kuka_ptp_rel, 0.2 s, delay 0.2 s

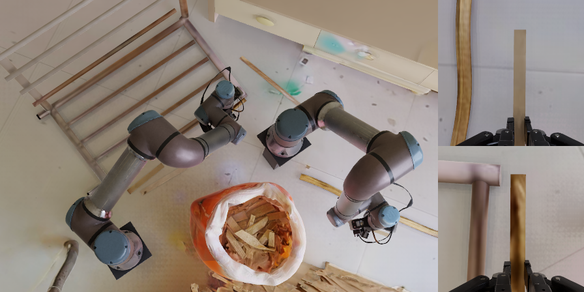R joints 193 -28 77 -140 -91 -171, -287 294 100, 1 0 -100, 100 7 1, 19. L joints 87 -44 125 -170 -93 143, 471 489 111, -2 -5 -100, 58 -82 3, 15. Camera 278 -132 2172, -21 15 -97, 57 82 0

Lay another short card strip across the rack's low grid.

R: PTP_REL {A1 2.94, A2 -1.44, A3 2.58, A4 -0.51, A5 -0.13, A6 11.09}
R: GRIP(0.0)
L: PTP_REL {A1 6.05, A2 -2.06, A3 4.89, A4 -1.21, A5 -1.07, A6 1.36}
L: GRIP(0.0)
